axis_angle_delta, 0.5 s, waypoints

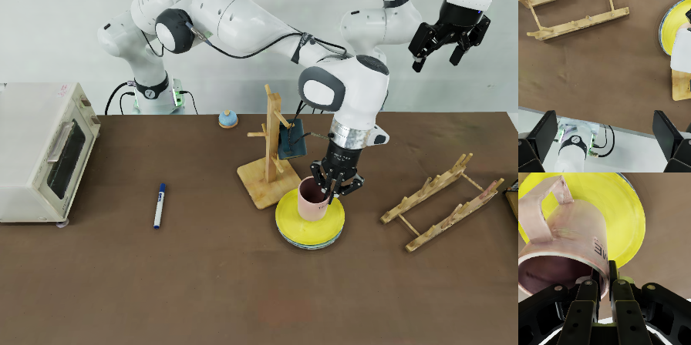R 588 157 127, 31 -15 -94, 48 87 2, 10. L 435 361 403, 1 0 -100, 25 -97 1, 87. Camera 1066 -35 892, -59 2 -81, 3 100 1

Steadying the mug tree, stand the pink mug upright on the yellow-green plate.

right position: 1.3 -0.4 -1.6; rotation: -0.09 -0.91 -0.40 2.0; gripper: 0.0
left position: 0.1 0.0 -0.1; rotation: -0.02 0.98 0.17 0.4; gripper: 8.7
